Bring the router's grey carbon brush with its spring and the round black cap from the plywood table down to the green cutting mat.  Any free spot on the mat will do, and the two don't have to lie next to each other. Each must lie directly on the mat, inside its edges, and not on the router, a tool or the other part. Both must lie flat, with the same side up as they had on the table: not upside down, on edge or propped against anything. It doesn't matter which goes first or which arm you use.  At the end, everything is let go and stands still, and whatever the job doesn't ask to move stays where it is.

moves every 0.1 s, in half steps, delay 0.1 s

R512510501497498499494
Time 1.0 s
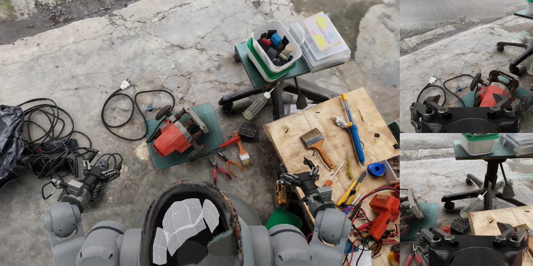C573 R590782315483559579598498522097e576743169 L423776315527560575594500467097e432745174

R524522504497496499494
R547540506488486497482e604476519
R563552506480478494485e652462536
R583566507469468486473
R588574507466464485480
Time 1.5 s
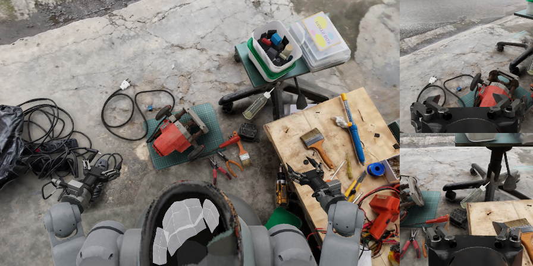C573 R600792315474570567593500537075e596737177 L423776315527560575594500467097e432745174

R595574512468462480470
R592576511468462480479e648418609
R585578510470464479482e626418615
R579580509472464478491
R559576503479474484495
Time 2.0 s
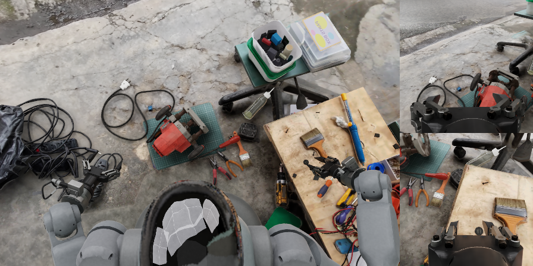C573 R620811318470588537576498565041e628723199 L423776315527560575594500467097e432745174

R545570501483482488500
R525554497490492494500
R516538497496498495500
R503520496
R502508499
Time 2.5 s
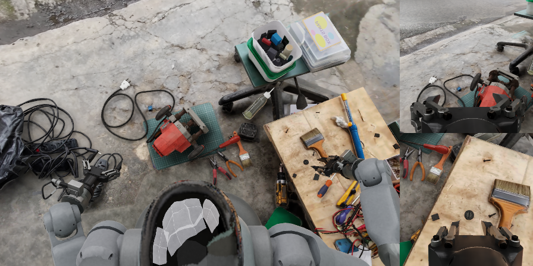C573 R626823317473592529571499570040e635718211 L423776315527560575594500467097e432745174

hold
hold
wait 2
R497510504
R493520508
R483538510
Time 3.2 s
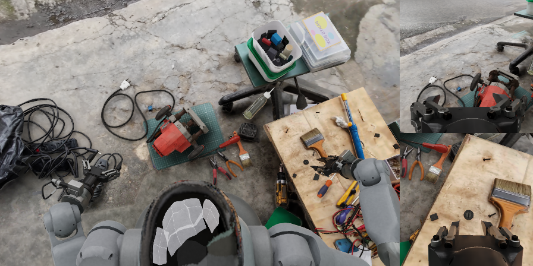C573 R626825319473592529571499570040e635719213 L423776315527560575594500467097e432745174

R480552514
R480550510
R484544503
R488530503
R492522502
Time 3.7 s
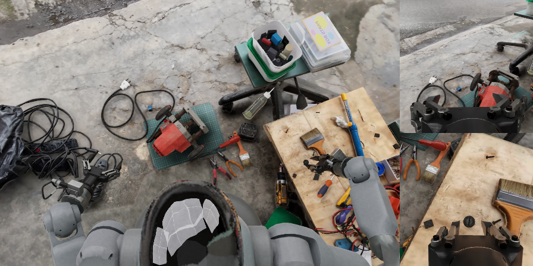C573 R622834322473592529571499570040e635724217 L423776315527560575594500467097e432745174

R496512500501500502476
R497506499501500502476
R499502498500500500482
R499502498498500501493
R499502498498500501494
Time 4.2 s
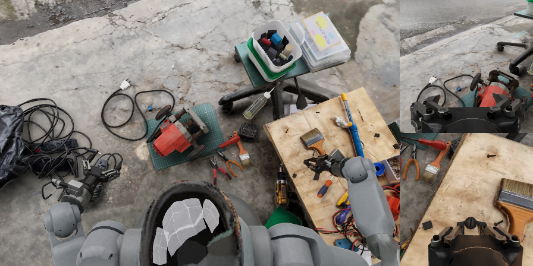C573 R622835322473592529571499570022e634726218 L423776315527560575594500467097e432745174

R499502498500500500494
R501502497500500500504
hold
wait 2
R504486494
R508472489
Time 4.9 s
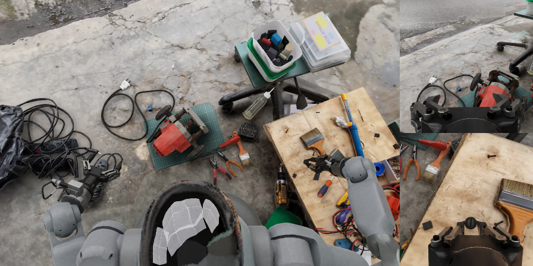C573 R622835321473592529571499570022e635724217 L423776315527560575594500467097e432745174

R496436497
R485408505
R434422538504492498500
R394450566504486498500
R364478572501480502500
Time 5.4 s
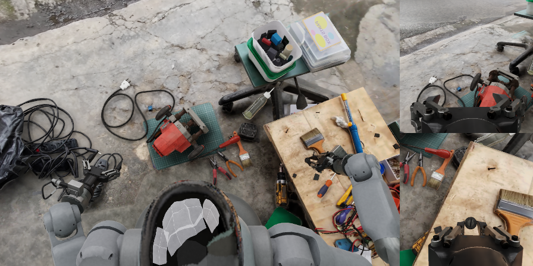C573 R612821326473592528569499572022e636721219 L423776315527560575594500467097e432745174

R367496564501480502500e500534582
R369516560500480500500e484560583
R367526559498480501500
R360538560498480505500
R366546562500480504500
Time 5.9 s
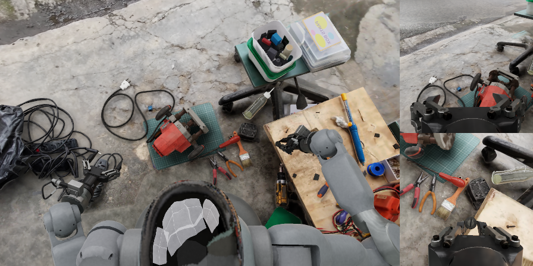C573 R582824343469592524556498583022e631734239 L423776315527560575594500467097e432745174

R371558560499482503500
R373562559499482503500
R377570554497482504500
R380572555499482503500
R383576556499482503500
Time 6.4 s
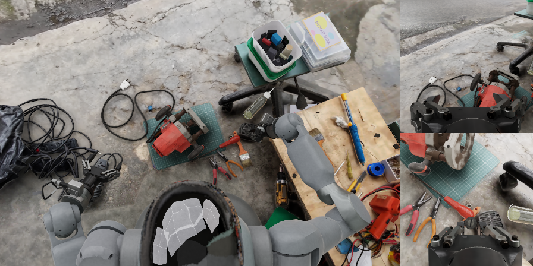C573 R554840358465592518543498590022e614750261 L423776315527560575594500467097e432745174

R383578556499480503500
R392586552498484501500
R397596545498488501500e381536570
R414602533498494501500e384532553
R425600525
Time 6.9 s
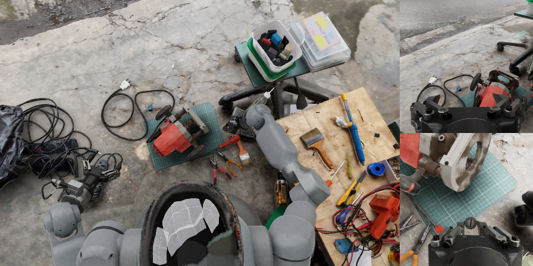C573 R529862370463592514531499595022e591759279 L423776315527560575594500467097e432745174

R451578517
R467560509
R481538507
R487524506
R494510505
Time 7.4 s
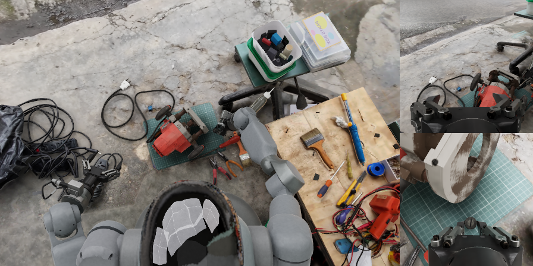C573 R522876372463592513531500595022e575761286 L423776315527560575594500467097e432745174

R495500504
R497498504
R498498505
R498498505
R497498504
R497498504
R498498505
R497498504
hold
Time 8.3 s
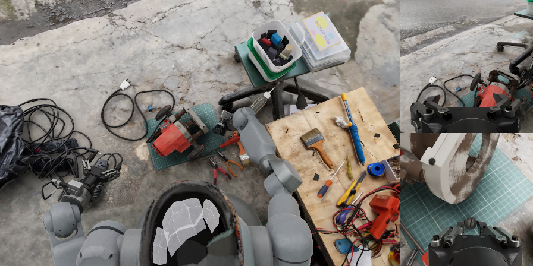C573 R522876372463592513532499595022e574760287 L423776315527560575594500467097e432745174

hold
R498498501500500500518
R498500501500500500518
R500500500500500500514
hold
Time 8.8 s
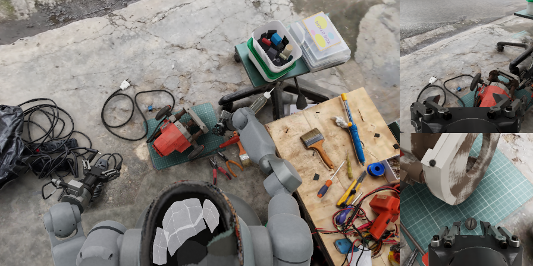C573 R521876373462592513531499595038e574760286 L423776315527560575594500467097e432745174

hold
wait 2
R508484498
R515468495
R532436489
R545410483
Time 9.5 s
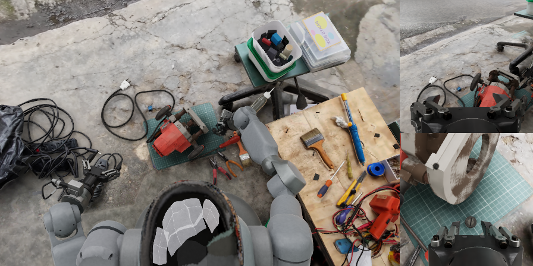C573 R524870371463592512531500595039e582759283 L423776315527560575594500467097e432745174

R568398470502490499500
R583398456501480497500
R596416441500466491500
R597430434501454488500
R596440432500448487500
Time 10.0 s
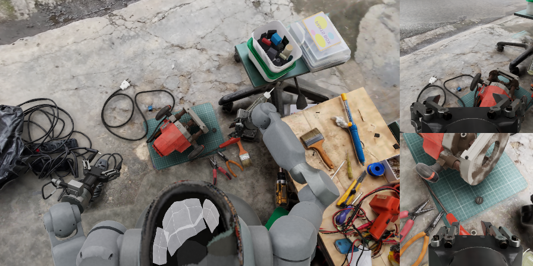C573 R542848358464593503509500600039e605752275 L423776315527560575594500467097e432745174

R600442432500448487500
R600444430503448488493
R600446430503450488493
R599446428505450487492
R598444431506448488500
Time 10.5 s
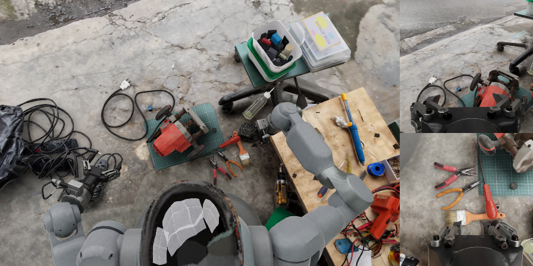C573 R566834340476597491463499593032e623737268 L423776315527560575594500467097e432745174

R598446427506448488500e569416454
R601448427506450488500e564410449
R602452422506450490500
R602454422508450489500
R603462419508452489500
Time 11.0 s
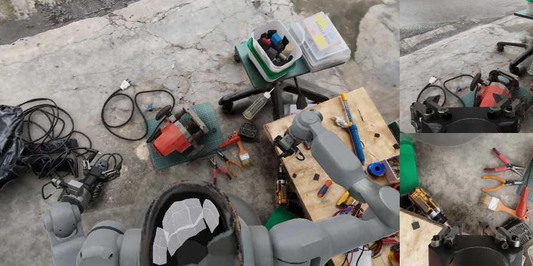C573 R590822322489599489425499566030e637718255 L423776315527560575594500467097e432745174

R601470419507452492500
R591490425504468494500
R578506436502484495500
R545520459499492498500
R519526480
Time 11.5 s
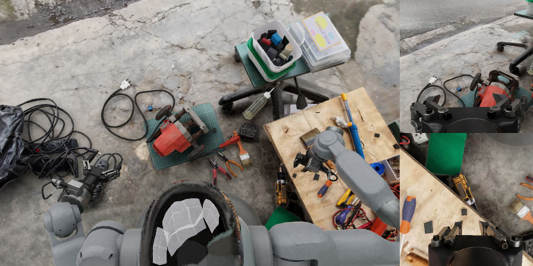C573 R609820307496600492410500544030e643702241 L423776315527560575594500467097e432745174

R502520495
R498510496
hold
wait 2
R499514498
R496524497
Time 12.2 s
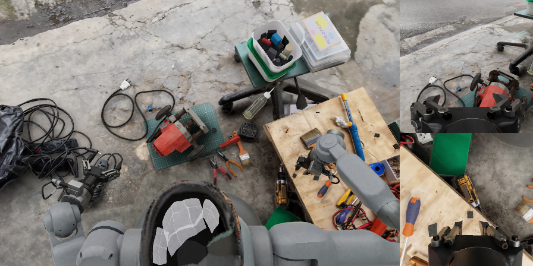C573 R610823307496600492410500544030e643702241 L423776315527560575594500467097e432745174

R495544494500498500500
R495558494
R494554492
R495542494
R496528497
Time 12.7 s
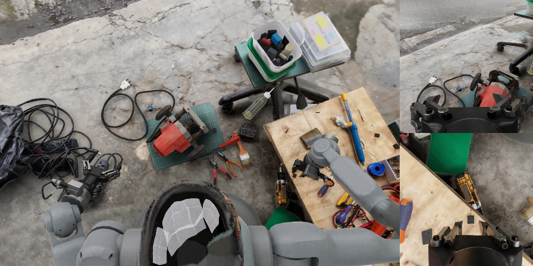C573 R609834306496600492410500543030e642707243 L423776315527560575594500467097e432745174

R498520496
R499510498500500500478
R499504498500500500478
R500502500500500500484
R500502500500500500495
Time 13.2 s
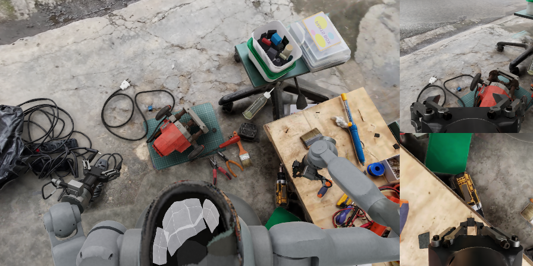C573 R609837305496600492410500543012e642708244 L423776315527560575594500467097e432745174

hold
hold
R499500498500500500504
R500500500
hold
hold
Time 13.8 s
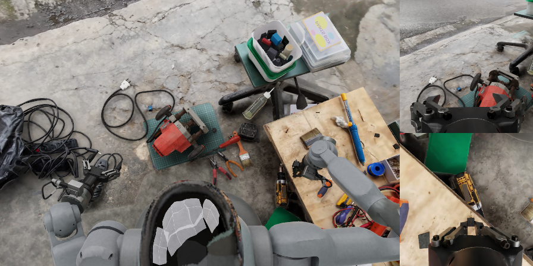C573 R609837305496600492410500543012e642708243 L423776315527560575594500467097e432745174

R500486500
R501470502
R493434514
R485408529500502500500
R444428554501516502500
R410462567501532502500
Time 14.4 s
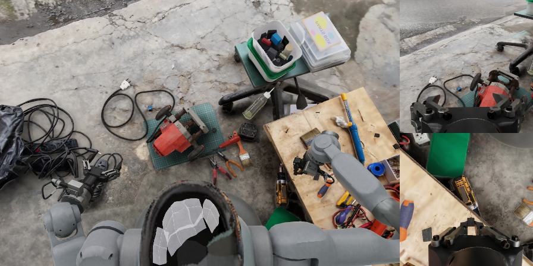C573 R605824309496599490413501548012e641708245 L423776315527560575594500467097e432745174

R383500570500540504500
R381522570500542504500
R386536568498546505500
R386540568499546507500
R390542566498546505500
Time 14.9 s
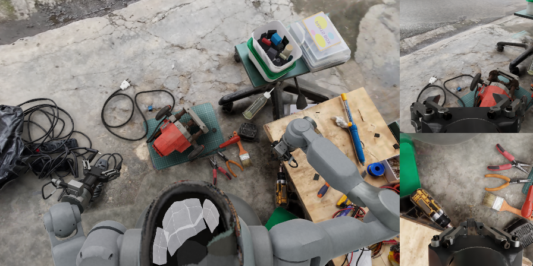C573 R578829325490599492439500579012e633725259 L423776315527560575594500467097e432745174

R389544564498546505500
R389544564499546507500
R392546565501546506500
R393546564500546504500
R390548562498546505490e418556550
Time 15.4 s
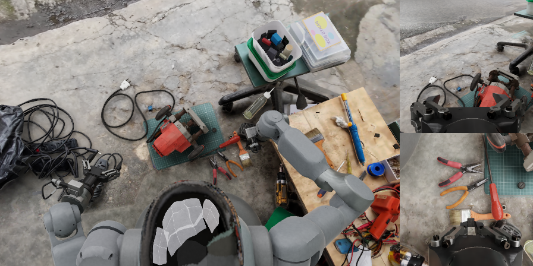C573 R553841341485599497478499597012e616743272 L423776315527560575594500467097e432745174

R390548562499548507490e412556544
R392548563501548506504
R397564554498540505500
R400582546498532505500
R423594530497518504490
